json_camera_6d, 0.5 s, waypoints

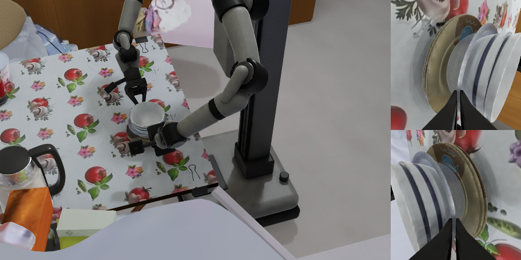R -186 -79 2038, 28 96 -7, -21 13 97, 4. L -134 16 1946, -32 -13 94, -24 -95 -22, 3. Base. Camera 1511, 0 -67 -74
{"right": {"position": [-0.186, -0.079, 2.038], "rotation": [-0.936, 0.258, -0.240, -0.213, 0.129, 0.968], "gripper": 0.004}, "left": {"position": [-0.134, 0.016, 1.946], "rotation": [-0.915, 0.295, -0.275, -0.239, -0.946, -0.218], "gripper": 0.003}, "base": [0.000, 0.000, 0.000]}

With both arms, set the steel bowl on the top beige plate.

{"right": {"position": [-0.186, -0.077, 2.038], "rotation": [-0.936, 0.256, -0.241, -0.214, 0.129, 0.968], "gripper": 0.019}, "left": {"position": [-0.135, 0.020, 1.950], "rotation": [-0.913, 0.300, -0.278, -0.241, -0.944, -0.227], "gripper": 0.018}, "base": [0.000, 0.000, 0.000]}
